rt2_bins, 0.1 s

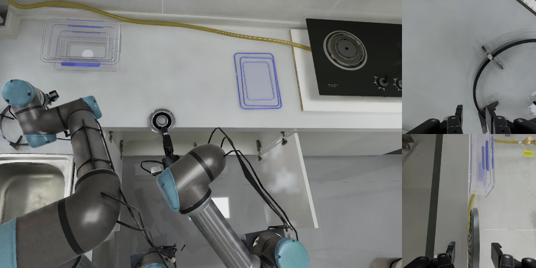R 536 118 8, 100 10 0, 0 0 100, 53. L 667 556 100, 31 13 -94, -39 92 0, 35. Camera 165 177 1151, 28 -17 -94, -16 -98 13

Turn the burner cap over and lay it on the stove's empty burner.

0 128 128 128 128 128 128 101 128 128 128 128 128 128 154
